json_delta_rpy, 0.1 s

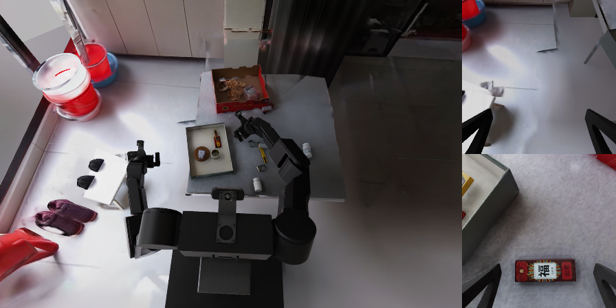R 634 -50 28, 35 39 -86, 74 -67 0, 95. L 432 408 100, 78 3 -62, 2 -100 -3, 99. Camera -160 -11 1255, 47 1 -88, 4 -100 1

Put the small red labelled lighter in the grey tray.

{"right": {"position": {"x": 0.1, "y": -0.2, "z": -2.0}, "grip": 0.96}}
